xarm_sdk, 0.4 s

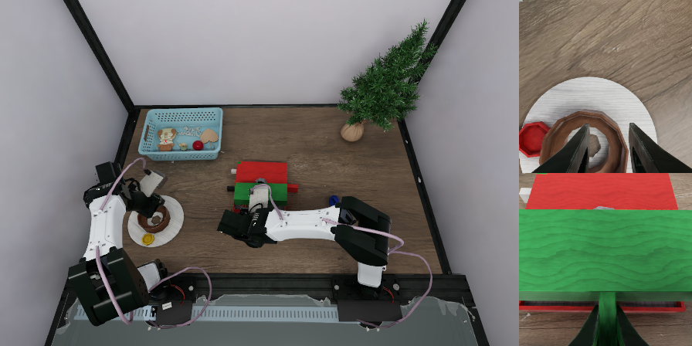R 230 9 95, 76 -6 -65, -5 -100 3, 10. L 246 331 119, 43 -27 -86, -52 -86 1, 26. Camera -168 -8 952, 52 2 -85, 0 -100 -2
right.set_servo_cartesian([229.5, 9.5, 95.1, 177.8, -49.3, -1.3])
right.set_gripper_position(89)
left.set_servo_cartesian([245.6, 330.6, 119.0, 179.2, -30.5, -30.6])
left.set_gripper_position(239)

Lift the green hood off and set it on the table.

right.set_servo_cartesian([236.5, -41.7, 106.7, 179.3, -49.8, -3.7])
right.set_gripper_position(0)
left.set_servo_cartesian([256.9, 266.3, 136.6, 180.9, -46.5, -46.8])
left.set_gripper_position(249)
